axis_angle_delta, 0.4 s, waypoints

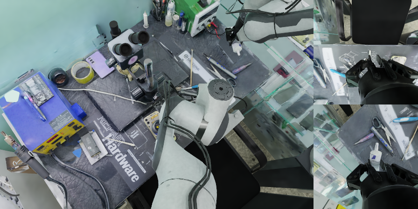R 598 -458 90, 0 0 -100, 49 87 0, 40. L 400 -117 48, -1 2 -100, -12 99 2, 28. Camera 305 140 937, 27 -17 -95, -54 -84 0

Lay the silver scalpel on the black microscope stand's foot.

right position: -0.1 0.0 0.0; rotation: -0.88 0.45 -0.15 0.2; gripper: 0.0
left position: 0.5 -0.7 -2.6; rotation: -0.79 -0.58 -0.17 1.4; gripper: 2.8
